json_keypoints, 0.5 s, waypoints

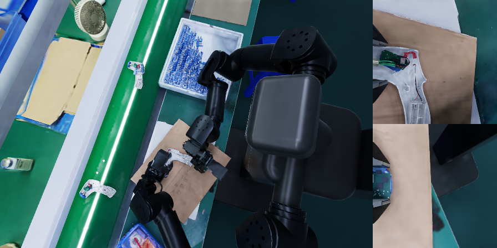R 161 91 23, -31 14 -94, 42 91 0, 43. L 345 123 25, -16 -52 -84, -96 29 0, 45. Camera 240 143 1005, 6 -22 -97, -96 -26 0
{"right": {"points": [197.7, 73.6, 136.3, 147.6, 62.2, 23.4, 173.7, 119.3, 23.5]}, "left": {"points": [363.8, 186.0, 125.7, 314.1, 132.8, 24.9, 376.2, 114.0, 25.1]}}

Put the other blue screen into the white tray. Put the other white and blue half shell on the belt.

{"right": {"points": [196.0, 67.5, 159.2, 148.5, 62.3, 46.3, 169.2, 107.5, 46.5]}, "left": {"points": [368.7, 185.6, 148.1, 326.9, 130.0, 47.4, 373.0, 116.0, 47.5]}}
